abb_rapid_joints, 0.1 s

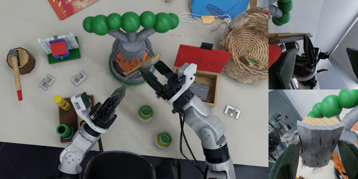R joints -30 -30 2 -19 78 34 7, 333 -30 210, 65 75 10, 66 -49 -57, 49. L joints 0 8 -4 -33 -94 26 -13, 260 35 219, 69 -52 49, -50 15 85, 68. Camera 96 -14 917, 24 2 -97, 7 -100 0
T_ROB_R: MoveAbsJ [-29.8,-30.4,2.4,-19.4,78.5,33.6,6.7], vmax, fine, tool0;
T_ROB_R: g_MoveTo 48.5;
T_ROB_L: MoveAbsJ [-0.5,7.8,-3.6,-32.7,-93.5,26.1,-13.3], vmax, fine, tool0;
T_ROB_L: g_MoveTo 67.9;

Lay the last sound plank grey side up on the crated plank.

T_ROB_R: MoveAbsJ [-38.1,-46.5,6.0,-9.9,70.7,42.8,22.3], vmax, fine, tool0;
T_ROB_R: g_MoveTo 35.9;
T_ROB_L: MoveAbsJ [-0.2,7.8,-3.6,-32.9,-93.5,26.1,-13.4], vmax, fine, tool0;
T_ROB_L: g_MoveTo 68.8;
